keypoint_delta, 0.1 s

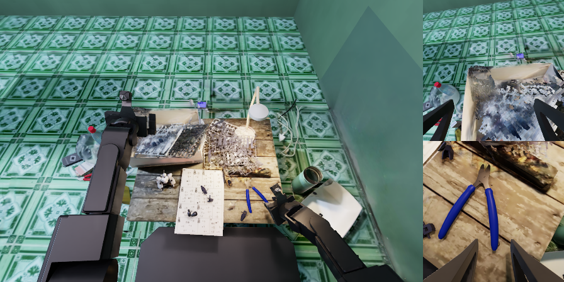R 232 760 163, -30 82 49, 85 0 52, 39. L -253 511 393, -9 54 84, 99 13 2, 99. Base. Camera 798, 0 86 50, 100 0 0

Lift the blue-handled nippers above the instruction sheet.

R499503504504501503496501498 B500500500
